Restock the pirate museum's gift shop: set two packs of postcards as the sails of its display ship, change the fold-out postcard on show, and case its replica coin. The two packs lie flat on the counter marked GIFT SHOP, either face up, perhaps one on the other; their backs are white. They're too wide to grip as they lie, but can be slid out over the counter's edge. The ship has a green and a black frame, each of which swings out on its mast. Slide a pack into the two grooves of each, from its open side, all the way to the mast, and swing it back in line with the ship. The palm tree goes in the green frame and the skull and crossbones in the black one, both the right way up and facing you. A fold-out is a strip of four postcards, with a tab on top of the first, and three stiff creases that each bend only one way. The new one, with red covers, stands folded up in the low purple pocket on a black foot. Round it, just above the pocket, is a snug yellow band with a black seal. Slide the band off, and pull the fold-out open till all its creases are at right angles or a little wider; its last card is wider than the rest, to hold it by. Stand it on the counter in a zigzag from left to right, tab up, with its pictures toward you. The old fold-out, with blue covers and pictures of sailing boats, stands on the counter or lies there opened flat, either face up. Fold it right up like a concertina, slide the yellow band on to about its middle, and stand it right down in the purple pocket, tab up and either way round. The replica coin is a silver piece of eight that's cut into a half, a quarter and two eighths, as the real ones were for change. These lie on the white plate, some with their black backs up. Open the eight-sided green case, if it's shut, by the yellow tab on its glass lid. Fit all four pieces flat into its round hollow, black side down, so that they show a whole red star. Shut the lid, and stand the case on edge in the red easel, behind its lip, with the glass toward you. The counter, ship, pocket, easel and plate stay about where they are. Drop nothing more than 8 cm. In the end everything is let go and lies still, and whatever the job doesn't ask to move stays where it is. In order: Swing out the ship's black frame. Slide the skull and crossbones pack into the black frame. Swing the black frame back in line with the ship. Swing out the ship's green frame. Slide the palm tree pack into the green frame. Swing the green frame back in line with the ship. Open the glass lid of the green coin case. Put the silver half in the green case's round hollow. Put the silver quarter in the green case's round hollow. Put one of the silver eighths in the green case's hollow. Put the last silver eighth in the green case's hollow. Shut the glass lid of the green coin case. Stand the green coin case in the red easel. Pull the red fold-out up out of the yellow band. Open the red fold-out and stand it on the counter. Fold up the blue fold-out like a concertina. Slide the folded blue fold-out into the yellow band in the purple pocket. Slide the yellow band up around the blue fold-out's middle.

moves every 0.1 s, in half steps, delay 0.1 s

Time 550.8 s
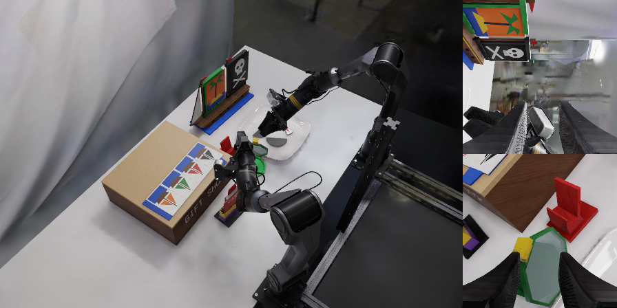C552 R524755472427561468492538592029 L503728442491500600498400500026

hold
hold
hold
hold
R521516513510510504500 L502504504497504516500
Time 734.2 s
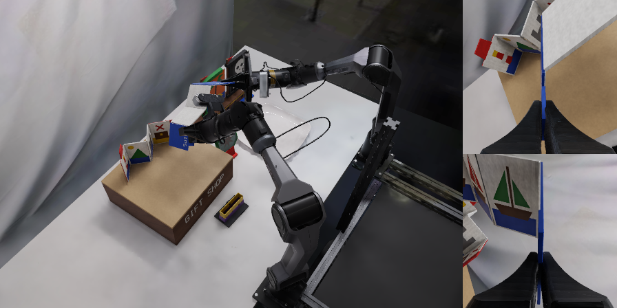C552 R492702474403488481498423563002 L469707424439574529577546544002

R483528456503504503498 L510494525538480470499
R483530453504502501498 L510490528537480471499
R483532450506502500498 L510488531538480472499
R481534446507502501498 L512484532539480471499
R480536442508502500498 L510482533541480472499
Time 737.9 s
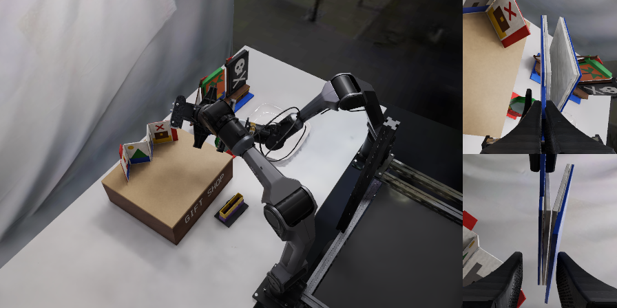C552 R476716449405470508525439575027 L474703438475571566525439575003

R521484489492518482500
R521488492492520479500 L497502497
R518494498493518481500 L497502497
R516496501493516483500 L497502497
R511494502494514486500 L497502497
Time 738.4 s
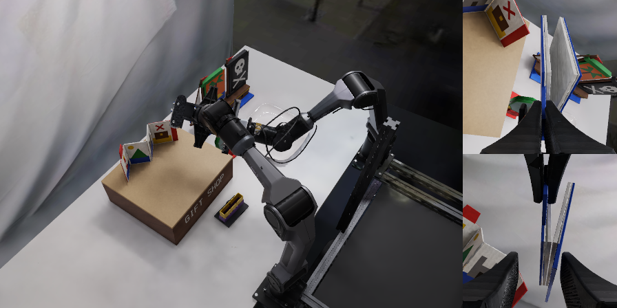C552 R480713445403482518525439575032 L474703438475571566525439575003

R511490502494514489500 L497502497
R510488501494512489500 L497502497
R511488499494512489500
R509492502495510493500
R503494505497506497500
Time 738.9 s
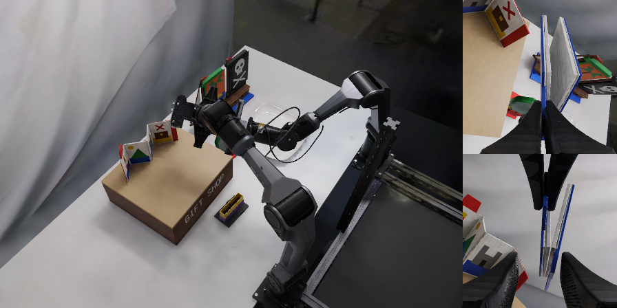C552 R482711443404490525525438574032 L474703438475571566526439575003

R502496507
R500494508
R500494508
R500496508
R500496506
R502496504
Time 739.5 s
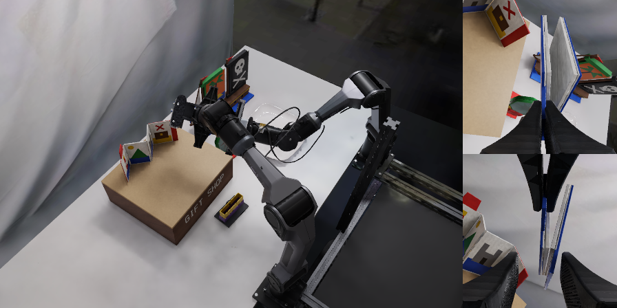C552 R482711443404492526526438575032 L474703438475571566526439575003

R500496503
hold
hold
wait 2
R493494505499502501507
R485488508499502504507
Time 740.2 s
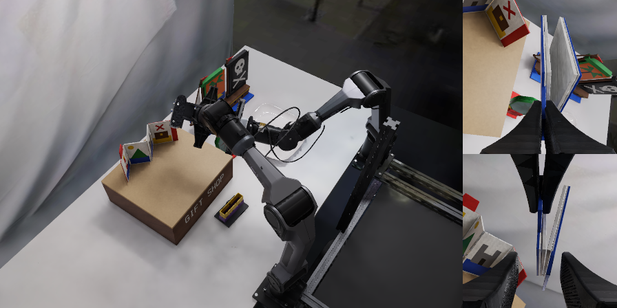C552 R482710443404491527526439575034 L474703438475571566526439575003

R476484506
R472490502
R473500497
R477506496
R483512498
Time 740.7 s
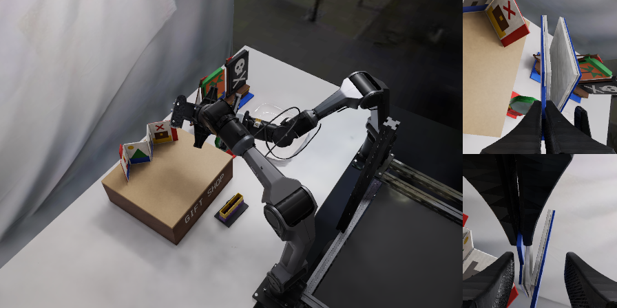C552 R478704443405488527529441575039 L474703438475571566526439575003

R489516501
R493518502
R493520502
R493518502501500496488
R493518502501500496488
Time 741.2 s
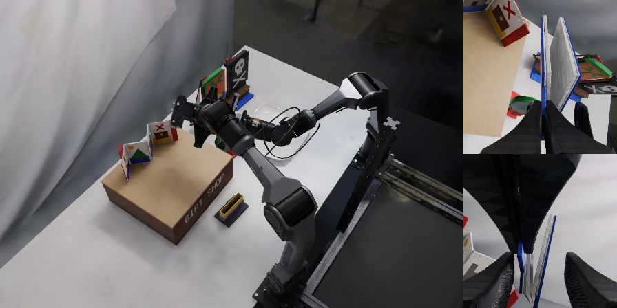C552 R477704443405488527529441575036 L474703438475571566526439575003

R494516500501500496494
R497510500
hold
hold
R500498500500500500482
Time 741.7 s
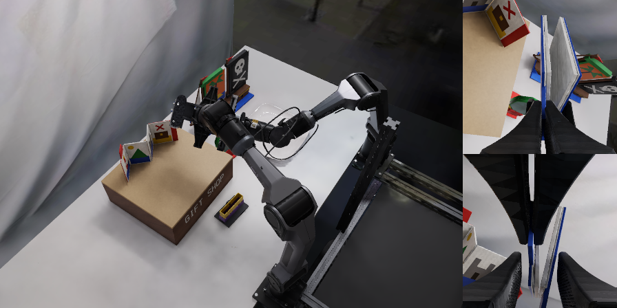C552 R477706443404490527528440575027 L474703438475571566526439575003

R500498500500500500482
R501500499500500500491
hold
hold
hold
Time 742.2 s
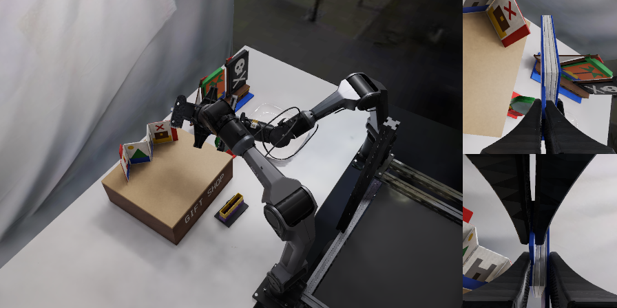C552 R477706443404490527527440575013 L474703437475571565526440576002

R501498501500502500487
hold
hold
hold
hold
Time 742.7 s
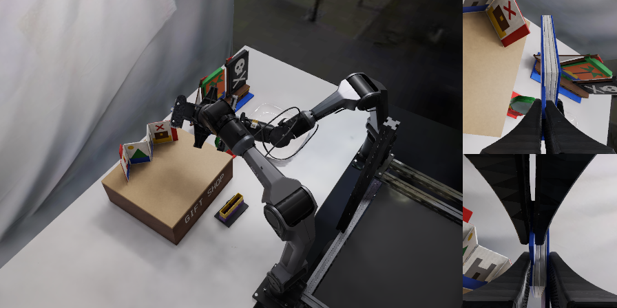C552 R477706443404490527527440575013 L474703438475571566526440575003

hold
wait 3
L500500500500500500518
L500500500500500500518
L500500500500500500512
hold
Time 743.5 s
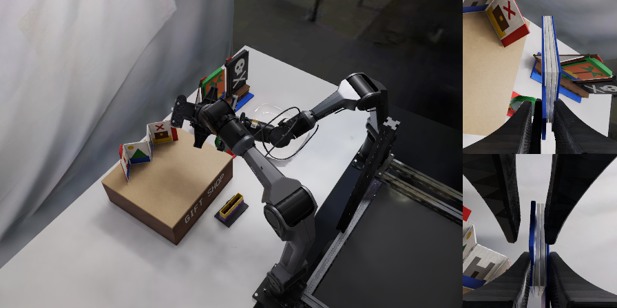C552 R477706443404491528528440575013 L474703438475571566526440575019

hold
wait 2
L504492490500498500506
L508482483500498500506
L513472471
L516466461
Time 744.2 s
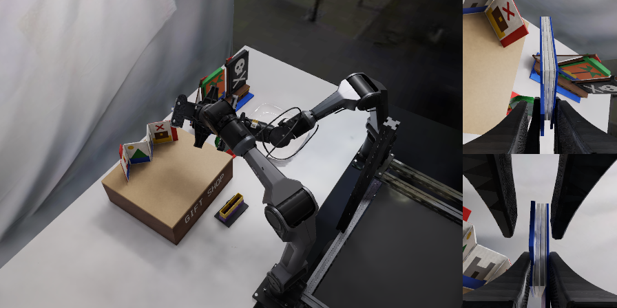C552 R477706443404491528528440575013 L475701437475571566527439575025

L515474441508500500500
L517486424516498503500
L517498424519500503500
L520504429524500506500
L523506429530500508500
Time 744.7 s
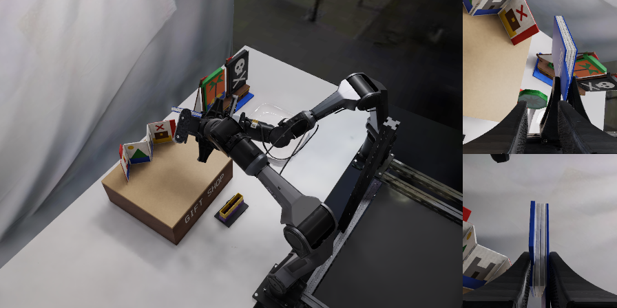C552 R477706443404491528528440575013 L478698422472566570527435571025

L523504435530498508500
L532514446535494512500
L541524451539492516500
L529518470531492514500
L526530483526490513500
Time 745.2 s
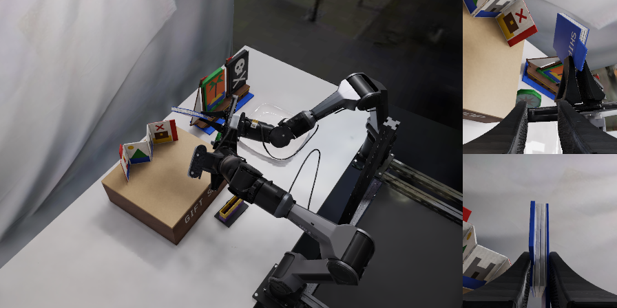C552 R477706443404490528528440575013 L485703409466547581530424557025

L525544490526484513500
L526550491525484511500
R503500497497494497490 L519560493516484506500
R503502494495488493490 L511566494507486504500
R505502491494484492490 L507574495501486501500
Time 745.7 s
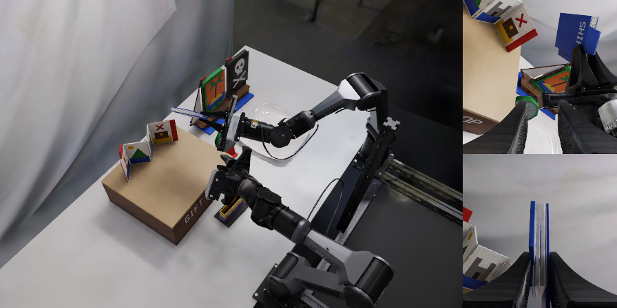C552 R477707443404491527527440576013 L490714406455533583532419549025

R509502487492480488490 L508578497494488500500
R513504482491476486490 L508580497490488499500
R513506479489476485490 L508580497489490501500
R516512476488474481490 L510584498485492502514
R518516473487472478490 L514588499480494504514
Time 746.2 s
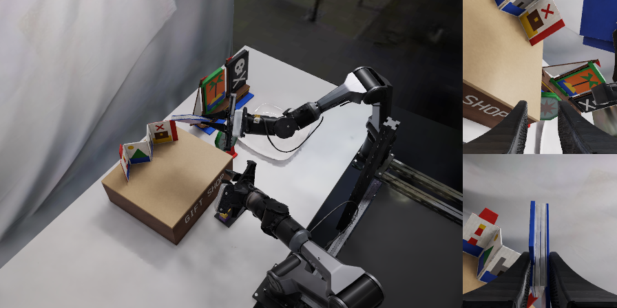C552 R478707440401501513510444582013 L493729405449535578530422555028

R517516475490476481490 L511574499482496502507
R520520472490476478490 L513574498476498506521
R524526468489474474490 L515580498471500509521
R520522475492480479490 L514566496475500507510
R524526470490478475490 L514566494472500513519
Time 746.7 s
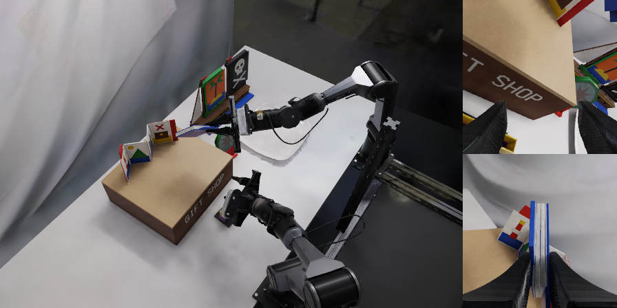C552 R482710434401516494487451586013 L496744405446544572533433566058

R526530467491476471490 L519570493467504519518
R530534457490472467490 L521570492462506525521
R533532451489470464490 L519564490461508529514
R534526447488470465490 L515558492461508532515
R532522446490470467490 L512556492464510535509
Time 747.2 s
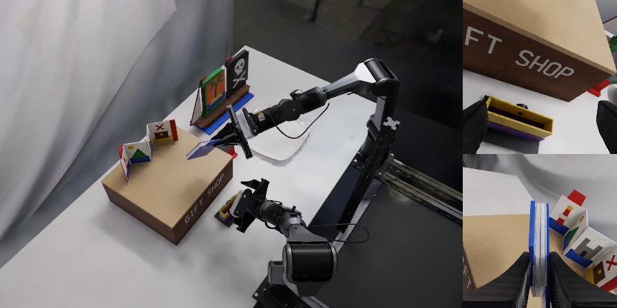C552 R487718427410536476462462584013 L501757405442552563546456577091

R533524449492470464490 L508558494465510536506
R531530450494472462490 L505556497470512537500
R530544454498474458490 L506556503472514537500
R529552459499476456490 L506554505474516535500
R521540473500484467490 L504536504484510524500
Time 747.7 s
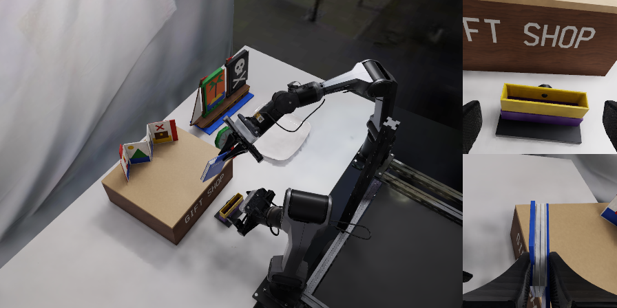C552 R493722417428555457438478576013 L502768405434551556560491579099

R519536479501488472490 L501516501494506513500
R517532481503490473490 L500504500
R516532482503490473490
R513526485502492480490 L500504497
R512524487502492483490 L498504496
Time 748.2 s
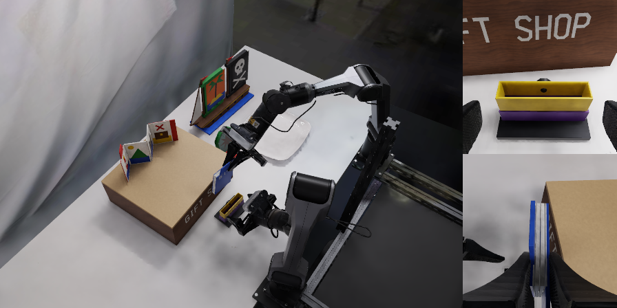C552 R496728413444569454429490570013 L503771406433548556563499577099

R511522488502494483490 L498504496
R511522488502494483490
R511522488502494483490
R512522487503494484490
R512522487503494484490
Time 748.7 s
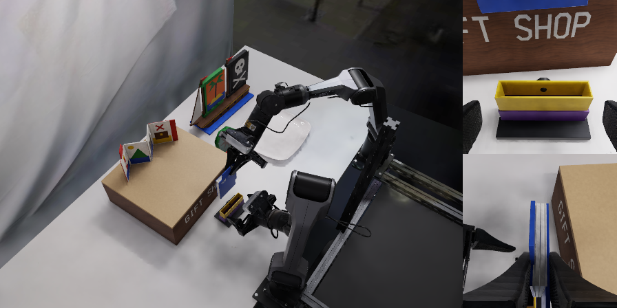C552 R497731412453575453426496567013 L503771406433548556563499577099

R511516488502496489490
R508510488500496492490
R507506490500496494490
R507504490
R507506490
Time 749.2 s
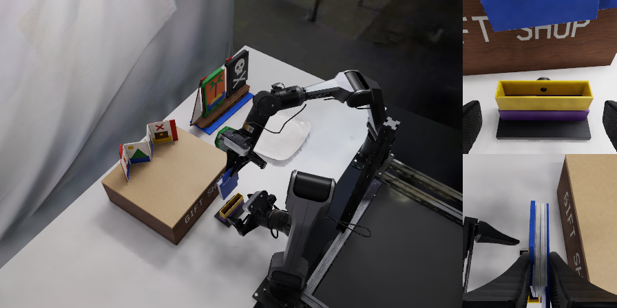C552 R497733412458578454425499567013 L503771406433548556563499577099

R505506491
R505504491
R504502493
R501500496
hold
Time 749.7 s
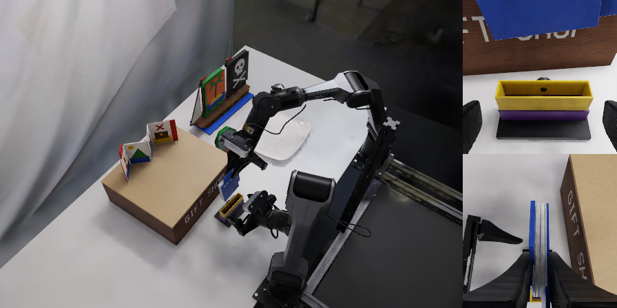C552 R498734412459579454425499566013 L503771406433548556563499577099

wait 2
L496510513494492500500
L491522525490486502500
L490522523492488500500
L488518513494490497500
L486516509497494497500
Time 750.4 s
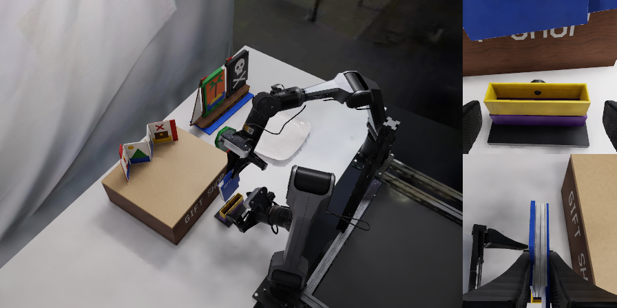C552 R498734411459579454425500566013 L502773409430548552561503580099

L484518512
L488514511
L493506510
L493502502
L488502495
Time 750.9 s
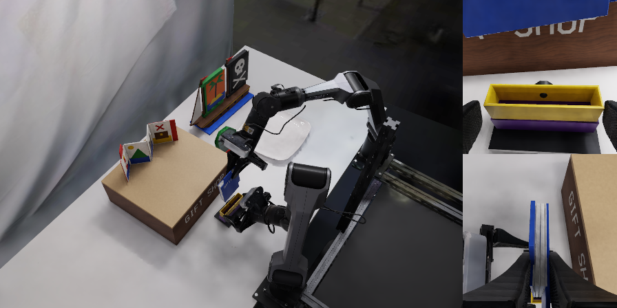C552 R498734411459579454425500566013 L499776410429549550559504581099

L491502495
L494502497
L493502502
L490504505
L486506506
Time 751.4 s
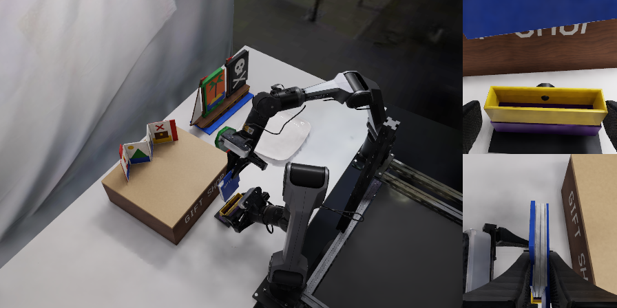C552 R498734411459579454425500566013 L498776410429550550559503581099

L485508508
L491504508
L495500509
L496498513505508497500
L495500514509516492500
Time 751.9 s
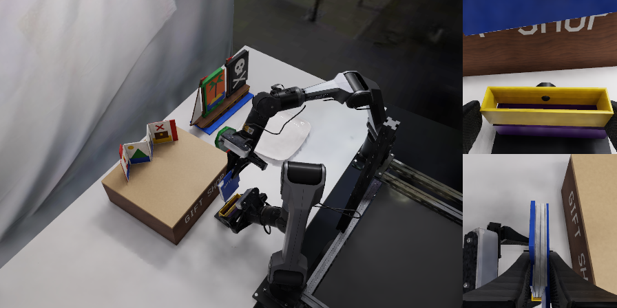C552 R498734411459579454425500566013 L497778410430551550560504580099

L498500511508514494490
L500500506505508497490
L499498501503500500495
hold
hold
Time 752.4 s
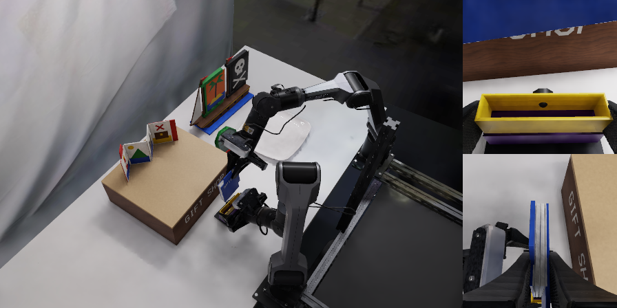C552 R498734411459579454425500566013 L496778412435550557565499576094

L497500500500498500504
hold
hold
hold
hold
L500484500
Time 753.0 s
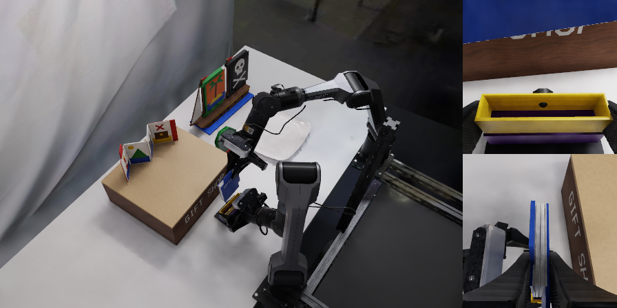C552 R498734411459579454425500566013 L496778412434550556565499576094

L500468500
L501454501
L503450503
L503448503
L503448503
